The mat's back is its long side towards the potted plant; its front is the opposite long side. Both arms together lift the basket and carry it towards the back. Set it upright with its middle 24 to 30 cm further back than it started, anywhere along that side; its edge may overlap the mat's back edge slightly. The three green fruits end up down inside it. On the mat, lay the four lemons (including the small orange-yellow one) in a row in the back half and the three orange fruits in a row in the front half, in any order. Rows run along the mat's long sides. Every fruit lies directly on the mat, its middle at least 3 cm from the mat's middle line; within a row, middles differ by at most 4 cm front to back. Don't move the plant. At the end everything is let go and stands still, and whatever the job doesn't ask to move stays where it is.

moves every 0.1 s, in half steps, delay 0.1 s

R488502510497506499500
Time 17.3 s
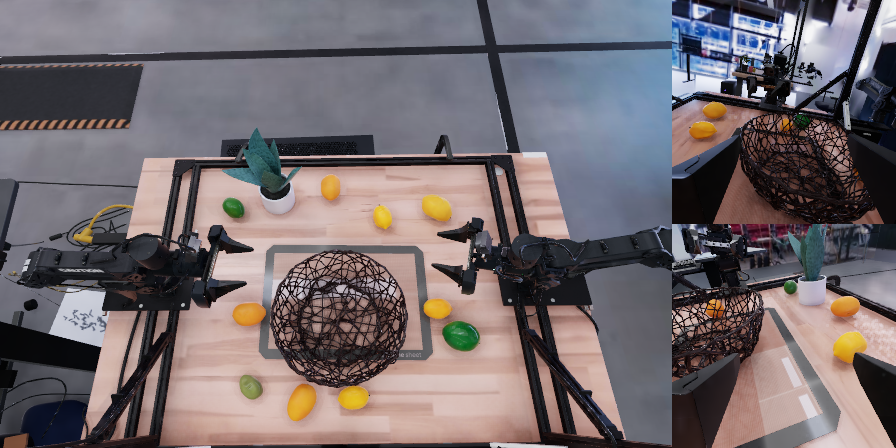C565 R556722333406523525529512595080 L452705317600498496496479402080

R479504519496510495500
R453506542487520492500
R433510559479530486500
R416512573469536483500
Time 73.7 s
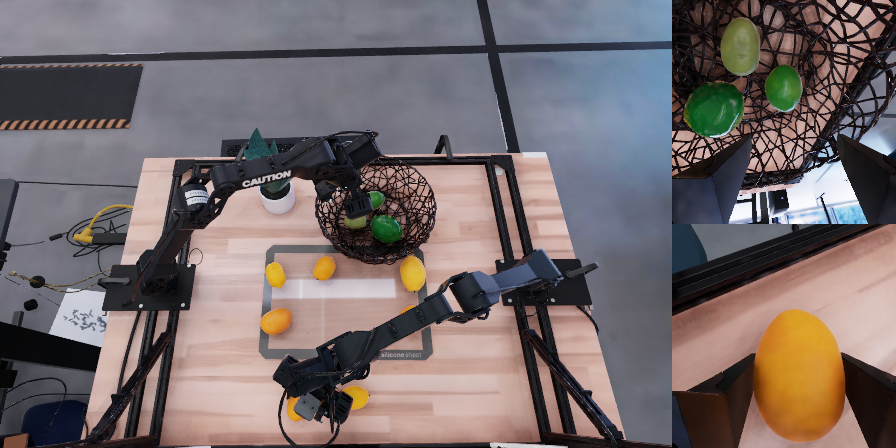C565 R477751249457582461416481552054 L514720374538588528475481595064

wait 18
R506486504
R510472512
R525458532504496499490
R534448548506488498490
R548468583510472497490
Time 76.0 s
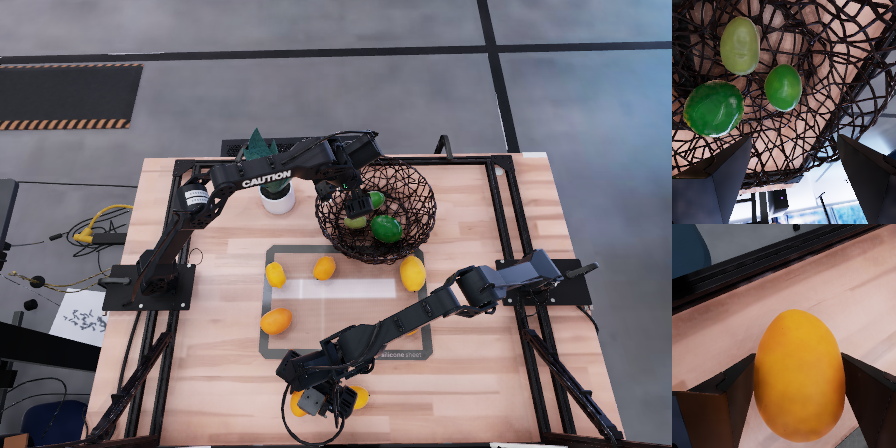C565 R480745253459582461415481550054 L514720374538588528475481595064

R558486608511460496490
R562498621507454496490
R563500618503450497490
R561500619496456501490
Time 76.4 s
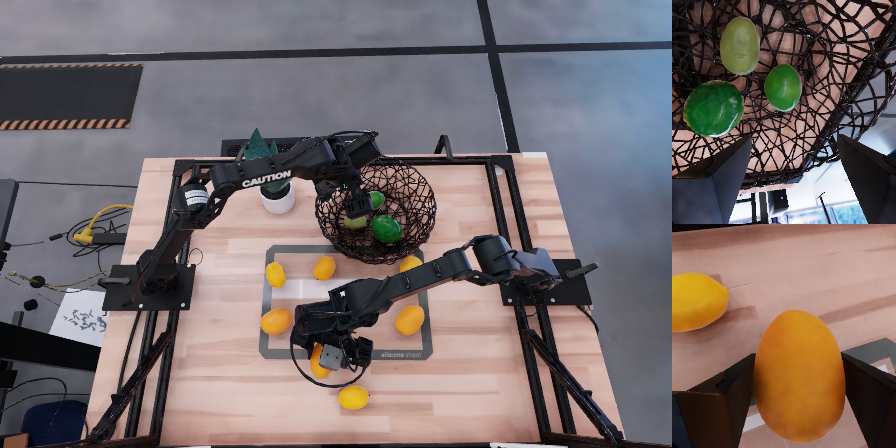C565 R491741274473585455405483524054 L514720374538588528475481595064

R562504621492462502490
R549516595490476503490
R537530570493486504490
R516538524497494503490
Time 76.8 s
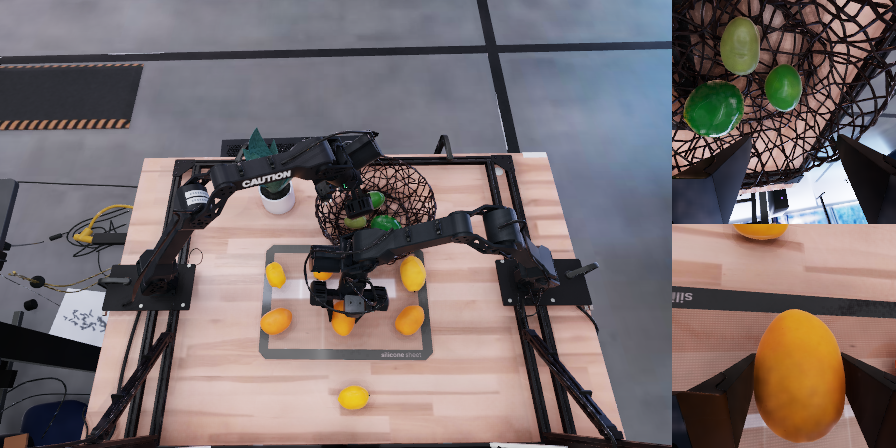C565 R502743296484582445402482503054 L514720374538588528475481595064

R503540497498496501490
R496526487
R498518492500498500490
R497506499
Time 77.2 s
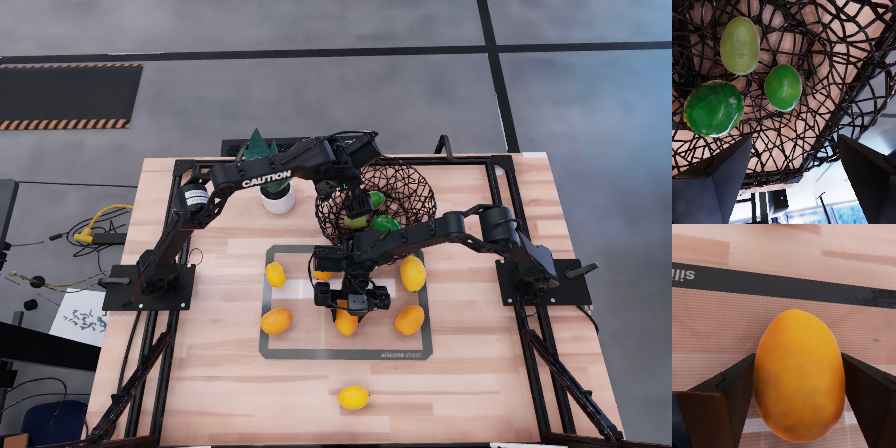C565 R503749296485581444402482501054 L514720374538588528475481595064

hold
hold
hold
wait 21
R500498500500500500516
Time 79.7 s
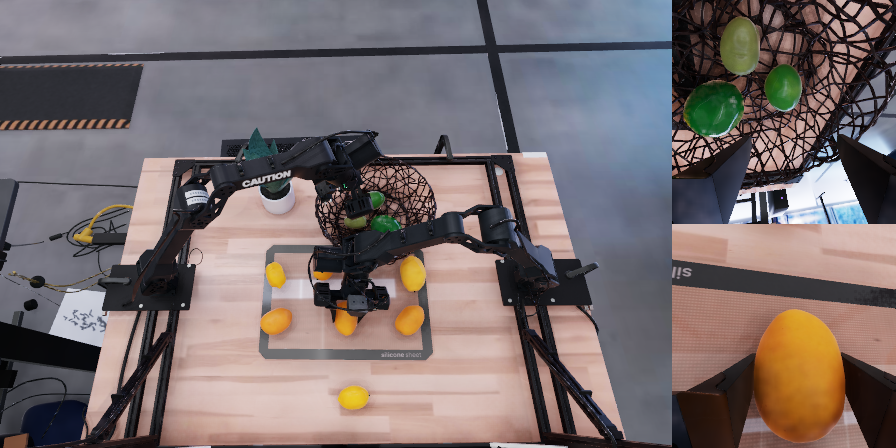C565 R503750296484581444402481500054 L514720374538588528475481595064

R502500499500500500516
R503488510500502500514
R505478517500504500500
R512458524503512495500
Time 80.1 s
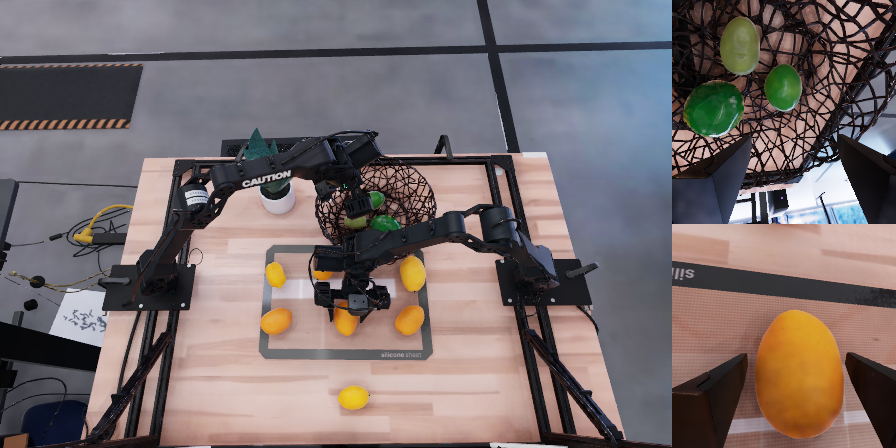C565 R503749296484581444402481501069 L514720374538588528475481595064

R518444524506518492500
R523454480513530483500
R528472436522540476500
R529486415524552478500
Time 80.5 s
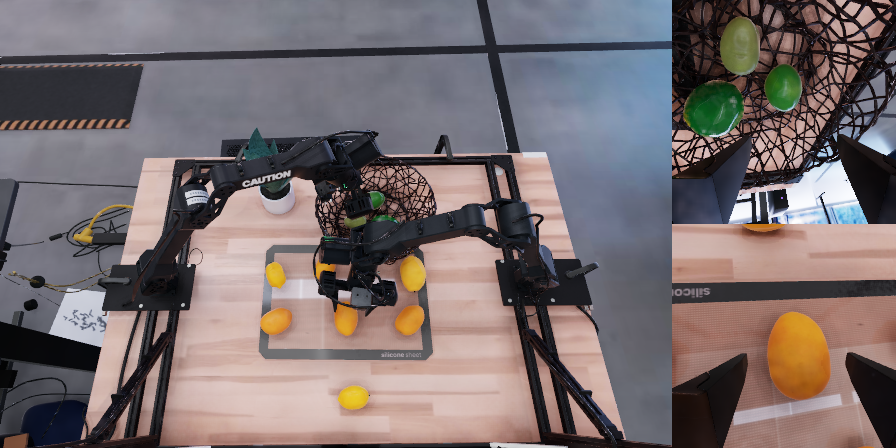C565 R507740297482586453402488515069 L514720374538588528475481595064

R526488422524560482500
R522492430520568491500
R518490431519570500500
R518492433513570508500
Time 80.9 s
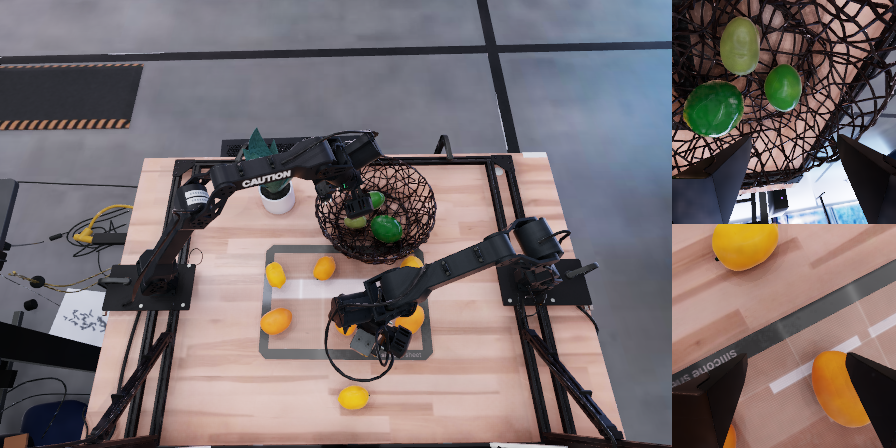C565 R511738283478594474412493547069 L514720374538588528475481595064

R518494433507570515500
R519494429499568523500
R519492427494566527500
R519492427488556529500
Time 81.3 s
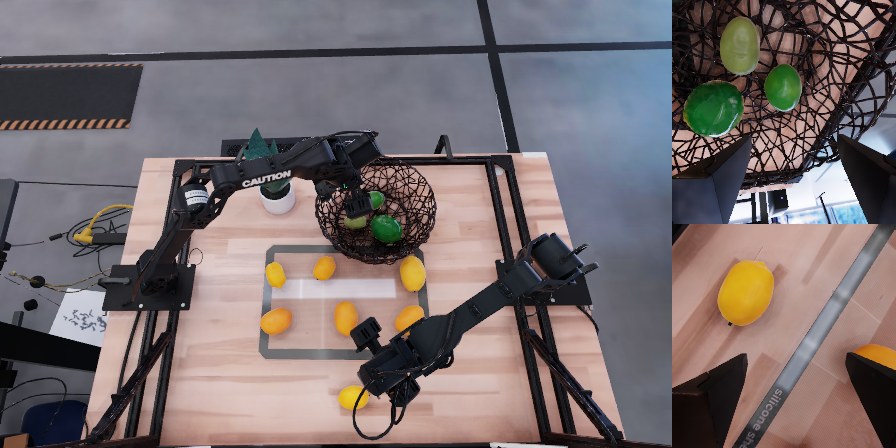C565 R515736267459591498450479584069 L514720374538588528475481595064

R519490427484548528500
R514496445488530521500
R510496459492518513500
R503498484497506505500
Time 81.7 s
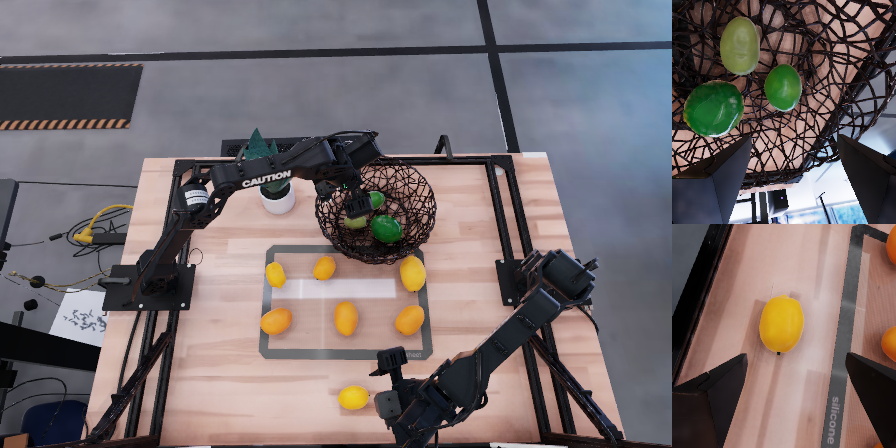C565 R519735255444583506480480596069 L514720374538588528475481595064

R502496493
hold
hold
hold
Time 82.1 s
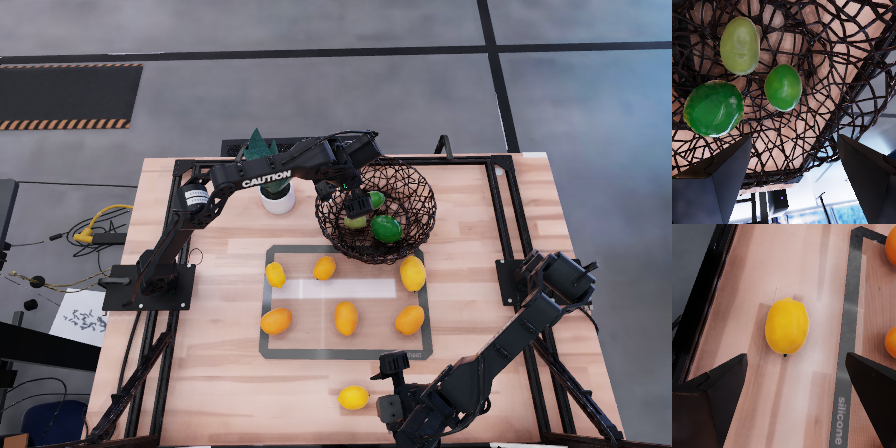C565 R519735254443582506482480596069 L514720374538588528475481595064

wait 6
R489514497500504500500
R477526493500508500500
R458554493500516500500
R443570493500522500500
R452564501500518500500
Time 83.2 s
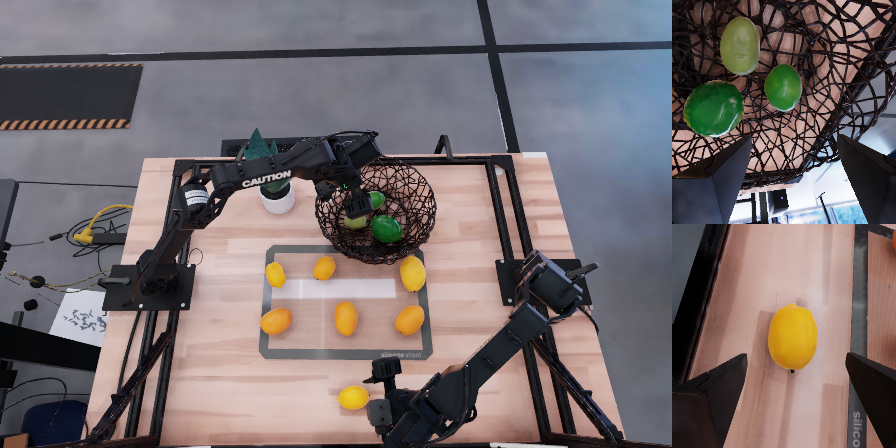C565 R513742252443582510489480597069 L514720374538588528475481595064

R466546505500510500500
R480526504
R488514502
R494506500499500503460
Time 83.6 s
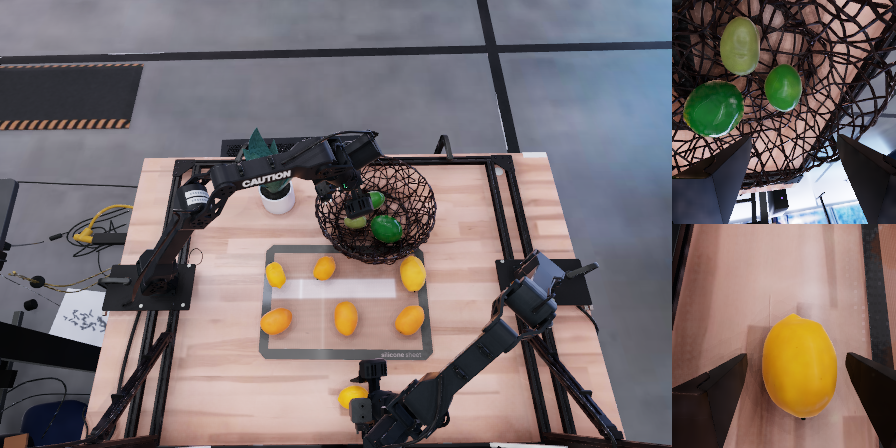C565 R507751253444582514496480598069 L514720374538588528475481595064

R496504501501500502460
R498502501500500500460
R500500500500500500460
R502500499500500500460
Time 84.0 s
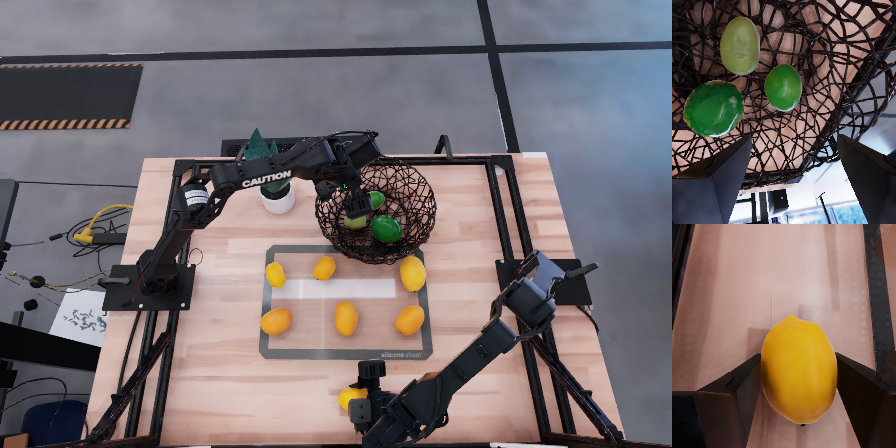C565 R507751253444581514496480598047 L514720374538588528475481595064

R502502499500500500460
hold
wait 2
R506488500
R512474498
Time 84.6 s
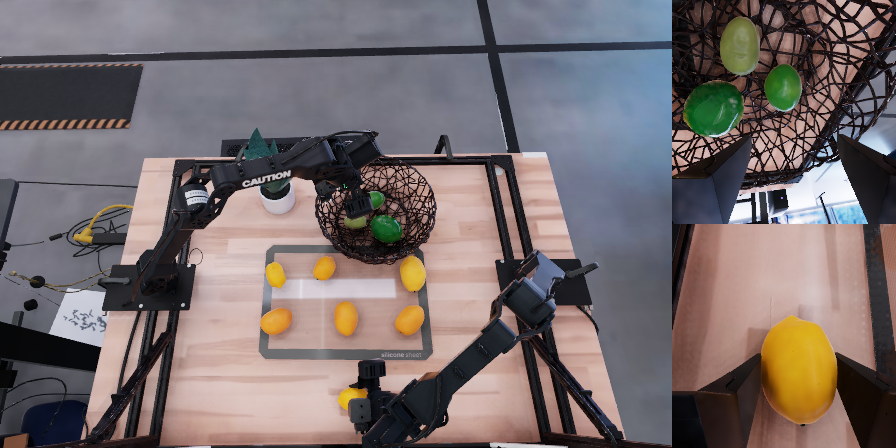C565 R507751253444581514496480598046 L514720374538588528475481595064

R522456510499502498490
R526444523499506498490
R530450568499522496490
R530466608497538497490
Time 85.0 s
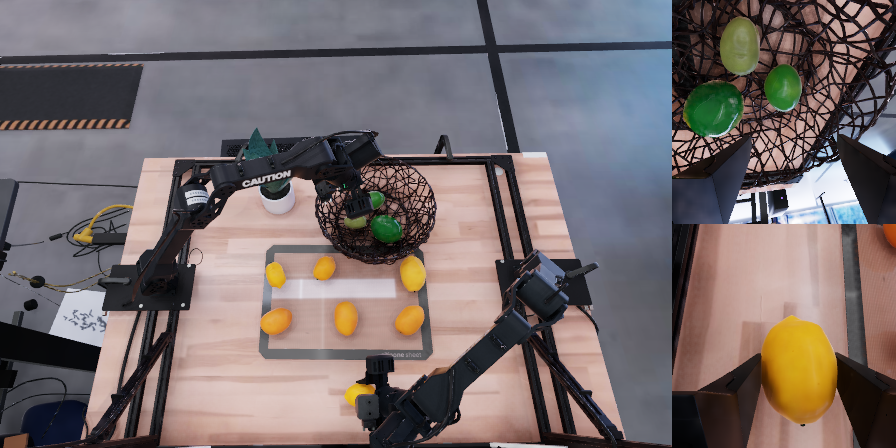C565 R511742257445582516499480598046 L514720374538588528475481595064

R530480627497548497490
R531486622499552496490
R530492621499554496490
R526496622499558498490
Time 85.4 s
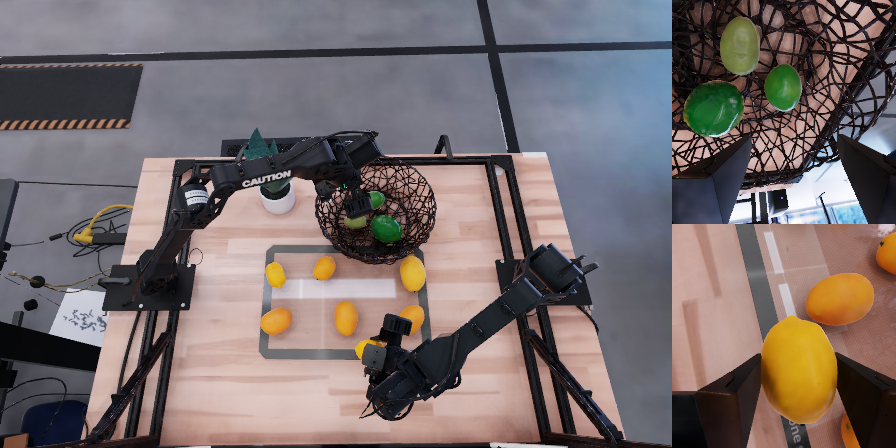C565 R517738281455583532530481593046 L514720374538588528475481595064

R526504620500558500490
R527510617501558502490
R528518619503556501490
R528522619503556501490
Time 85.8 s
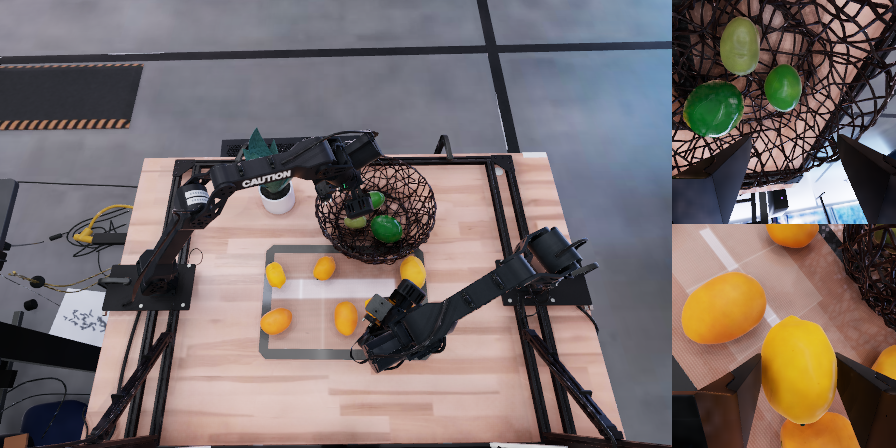C565 R523738305471583548565480574046 L514720374538588528475481595064

R519534599503546501490
R510544577503534503490
R502546546503520501490
R498540526500510500490
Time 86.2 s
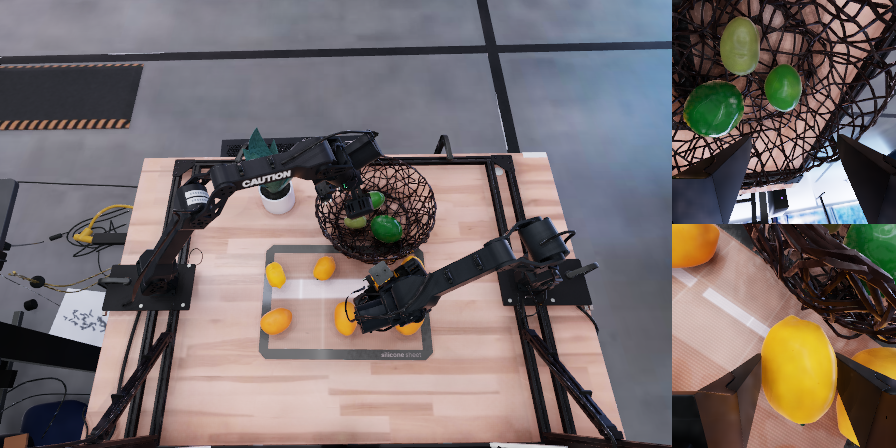C565 R526745323485581556583479552046 L514720374538588528475481595064

R497526509
R497516505
R498506501
hold
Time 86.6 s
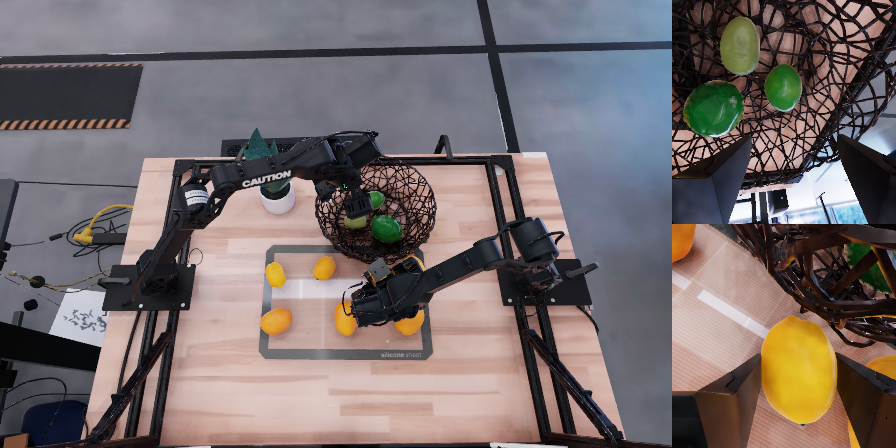C565 R526750326487581557585479549046 L514720374538588528475481595064

hold
hold
R498500501500502500515
R500498500500500500515
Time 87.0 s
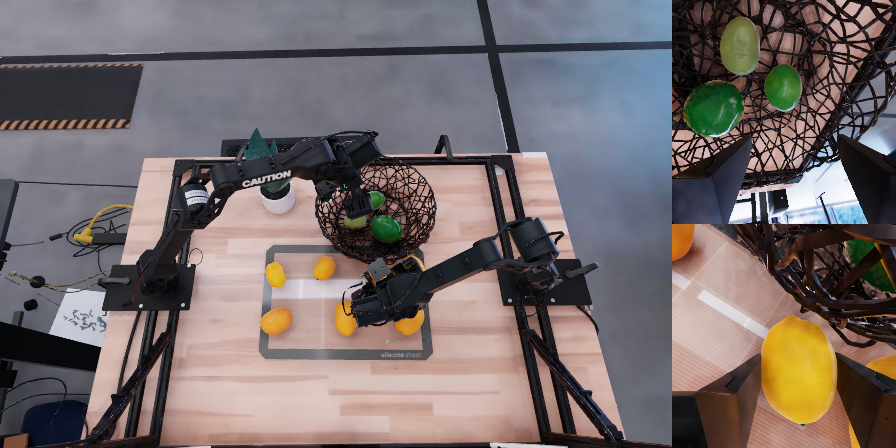C565 R526750326487581557585479549047 L514720374538588528475481595064

R502490493500498500513
R503484489500496500500
R506462473500494500500
R509442462500492500500
